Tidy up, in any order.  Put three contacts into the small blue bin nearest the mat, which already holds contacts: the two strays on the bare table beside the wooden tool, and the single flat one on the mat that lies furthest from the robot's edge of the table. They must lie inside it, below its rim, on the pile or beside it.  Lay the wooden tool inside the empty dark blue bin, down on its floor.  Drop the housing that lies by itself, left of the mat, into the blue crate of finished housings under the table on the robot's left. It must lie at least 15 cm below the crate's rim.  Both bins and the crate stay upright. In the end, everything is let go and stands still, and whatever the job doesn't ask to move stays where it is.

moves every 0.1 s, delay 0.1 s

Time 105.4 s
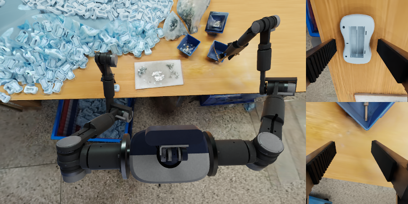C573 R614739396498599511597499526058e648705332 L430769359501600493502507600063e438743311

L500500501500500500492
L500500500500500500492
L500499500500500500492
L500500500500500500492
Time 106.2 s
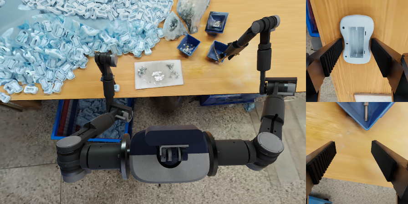C573 R614739396498599511597499526058e648705332 L430769359501600493502507600047e438743312

L500500500500500500506
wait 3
L495488502
L489476504
L471479505
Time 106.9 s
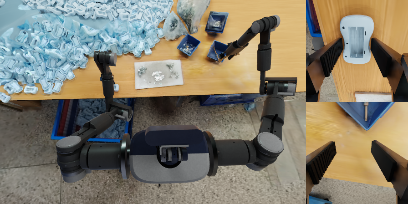C573 R614739396498599511597499526058e648705332 L429766359501600493502507600047e436741313

L455487504502500498500
L443494502
L437497501501498498500
L436498493
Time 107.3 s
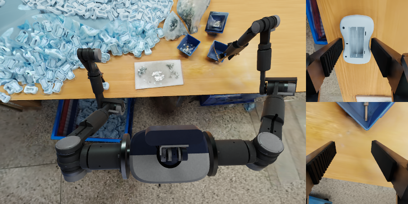C573 R614739396498599511597499526058e648705332 L414761360503600494503506600047e426739318

L437497485501498498500
L442498473501498495500
L447499464502498493500
L454501457502498493500
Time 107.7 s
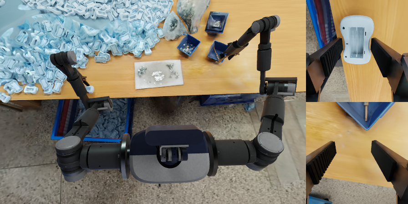C573 R614739396498599511597499526058e648705332 L389760353508600495503505600047e407740317

L459501451502498494500e512491507
L467501450502497492500e514484514
L471502449502498491500
L475517456503498492500
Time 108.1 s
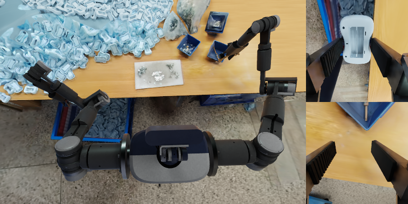C573 R614739396498599511597499526058e648705332 L370761330519598498504501600047e405738317

L474532457502497494500e485513484
L485546471500497497500
L494555483
L501547490
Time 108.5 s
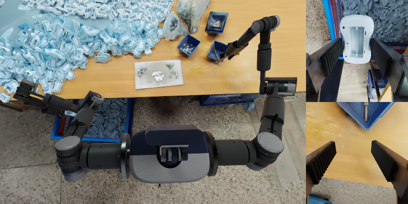C573 R614739396498599511597499526058e648705332 L360773316524597502501498600047e400742312

L504537493e522505496
L503519496e514498504
L505504500
hold
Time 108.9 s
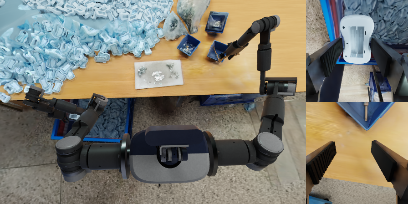C573 R614739396498599511597499526058e648705332 L361788313525597501501499600047e408746309

hold
L500500500500500500514
L500500500500500500513
L500500500500500500510
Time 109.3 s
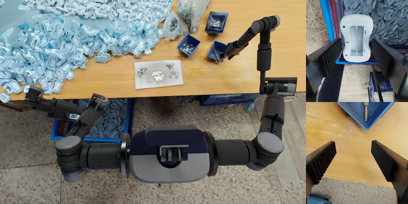C573 R614739396498599511597499526058e648705332 L361788313525597501501499600050e408746309

hold
hold
hold
hold
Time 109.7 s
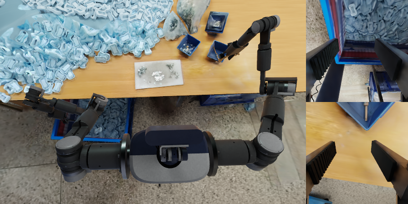C573 R614739396498599511597499526058e648705332 L361788313525597501501499600058e408746309

L500481502
L500462504
L497447508
L497439508e480463531
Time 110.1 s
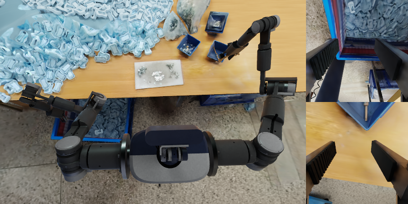C573 R614739396498599511597499526058e648705332 L362778314527596500501500600058e405742313

L497449507e486463529
L499460509
L499478505
L497494502
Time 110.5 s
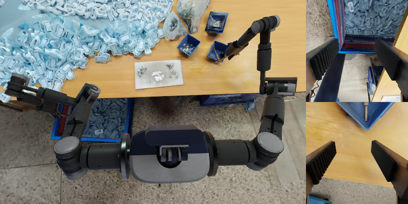C573 R614739396498599511597499526058e648705332 L362759316526597501501499600058e399731321

hold
hold
hold
hold
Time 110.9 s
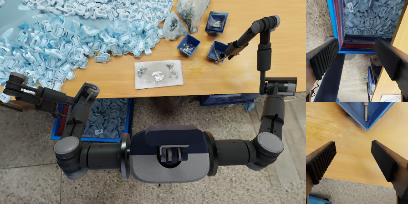C573 R614739396498599511597499526058e648705332 L361758317526597501501499600058e398730322

hold
hold
hold
hold
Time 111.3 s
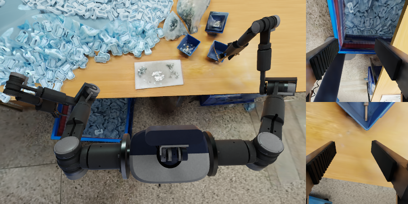C573 R614739396498599511597499526058e648705332 L361758317526597501501499600058e398730322

hold
hold
hold
hold
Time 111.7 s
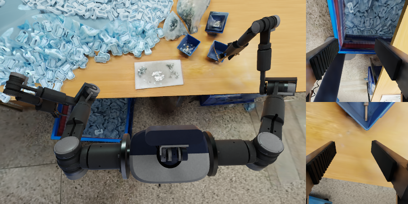C573 R614739396498599511597499526058e648705332 L361758317526597501501499600058e398730322

done
